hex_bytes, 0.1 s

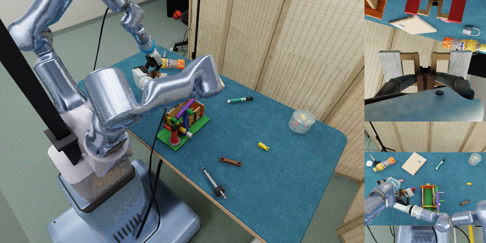R -135 581 821, 56 37 74, -83 23 51, 26, tips -6 73 133, -4 121 140, -12 86 85, -30 85 81, -49 91 78. L -168 586 858, -49 84 -24, 53 51 68, 6, tips -8 79 131, -6 112 138, 5 86 86, 23 87 81, 41 93 79. Camera 780, 0 73 68, 100 0 0

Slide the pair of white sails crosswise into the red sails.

8017F6807800800800A908008008008008008008008008008008008008008008008057FE800800800800FFF800800800800800800800800800800800800800800800
